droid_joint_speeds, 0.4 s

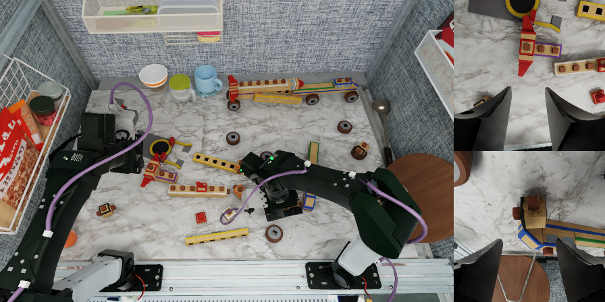R joints 47 95 62 -65 11 -51, 200 -184 63, 5 -24 -97, 99 15 2, 66. L joints -8 62 63 -51 0 0, 270 272 202, 64 -9 -77, -14 -99 0, 40. Camera -117 3 859, 54 1 -84, -1 -100 -2

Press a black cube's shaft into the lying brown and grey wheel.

[0.00, 0.01, -0.01, 0.01, 0.00, 0.00, 0.23, 0.00, 0.00, 0.00, 0.00, 0.00, 0.00, 0.53]
